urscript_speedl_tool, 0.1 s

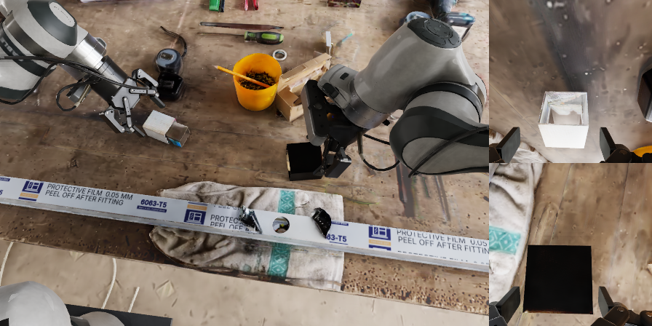R 123 660 345, -34 94 -3, -7 1 100, 89. L -246 655 444, 53 81 -26, 42 2 91, 89. Camera 698, -4 89 45, 100 5 0

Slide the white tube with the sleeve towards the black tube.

speedl(in_tool([-0.003, -0.004, 0.026, 0.00, 0.00, 0.00]), a=5) # right
rq_move(1) # right
speedl(in_tool([0.008, 0.001, 0.020, 0.00, 0.00, 0.00]), a=5) # left
rq_move(1) # left
